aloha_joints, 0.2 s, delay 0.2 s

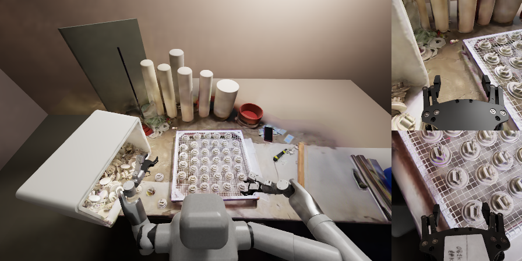R joints 33 125 -55 -127 67 2 46, 270 -291 180, 30 59 -75, 89 -45 0, 69. L joints 4 14 -31 -126 -5 49 -46, 464 325 224, 93 -26 -24, -27 -96 0, 70. Camera -57 38 1158, 63 -2 -78, -1 -100 1
[0.075, 0.237, -0.544, -2.194, -0.087, 0.848, -0.806, 1.00, 0.578, 2.180, -0.959, -2.209, 1.168, 0.034, 0.809, 0.99]

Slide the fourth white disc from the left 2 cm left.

done
